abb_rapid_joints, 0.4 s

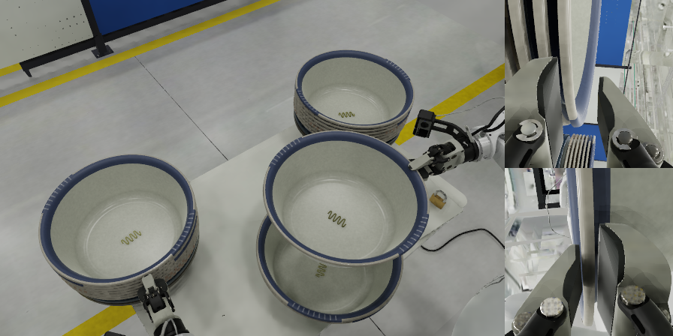R joints -79 -48 95 -100 36 22 74, 410 -194 323, 26 96 -13, -4 -13 -99, 9. L joints 95 -52 -100 -101 -39 13 -6, 536 423 249, 99 -8 -13, 13 -1 99, 20. Camera 145 430 1043, 51 -35 -78, -56 -83 0
T_ROB_R: MoveAbsJ [-78.5,-47.6,94.9,-100.5,35.5,21.6,74.3], vmax, fine, tool0;
T_ROB_R: g_MoveTo 9.2;
T_ROB_L: MoveAbsJ [95.1,-52.3,-100.2,-100.9,-39.4,12.6,-5.8], vmax, fine, tool0;
T_ROB_L: g_MoveTo 19.7;

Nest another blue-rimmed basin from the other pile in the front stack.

T_ROB_R: MoveAbsJ [-75.0,-46.1,84.9,-97.6,37.8,15.7,75.0], vmax, fine, tool0;
T_ROB_R: g_MoveTo 0.0;
T_ROB_L: MoveAbsJ [95.0,-52.3,-99.8,-100.5,-38.9,12.6,-5.6], vmax, fine, tool0;
T_ROB_L: g_MoveTo 20.0;
